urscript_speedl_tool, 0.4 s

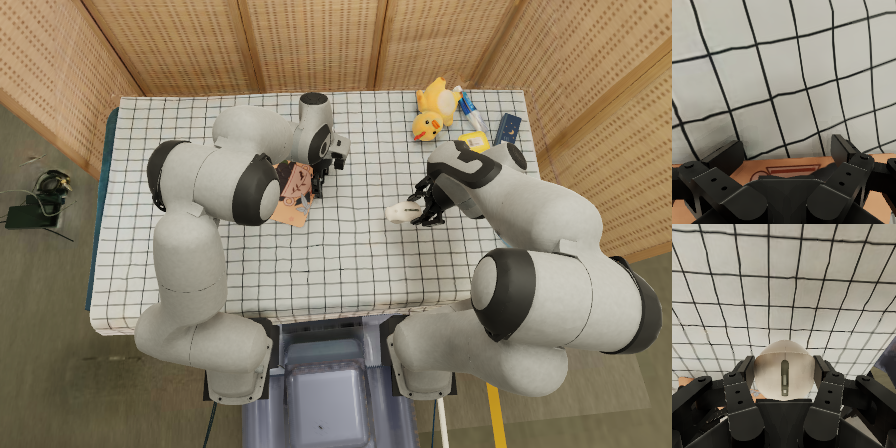R 231 1041 391, -50 87 -5, 10 0 -99, 54. L -25 1160 518, 5 96 -29, -21 -27 -94, 85. Camera 1170, 1 95 32, 100 -1 0

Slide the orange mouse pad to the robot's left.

speedl(in_tool([-0.001, -0.001, -0.002, 0.00, 0.00, 0.00]), a=5) # right
rq_move(212) # right
speedl(in_tool([-0.001, 0.002, 0.000, 0.00, 0.01, -0.01]), a=5) # left
rq_move(0) # left
